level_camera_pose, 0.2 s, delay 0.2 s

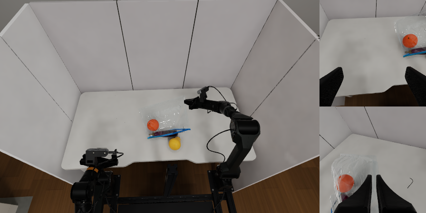R 172 847 629, -78 42 47, 62 39 68, 7. L -259 791 286, 3 54 84, 100 -2 -3, 100. Camera 1056, 0 82 57, 100 -1 0
R543712407422542547562539568007 L435698322503554584600498497100

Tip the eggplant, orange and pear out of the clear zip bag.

R542704412420536548559539570000
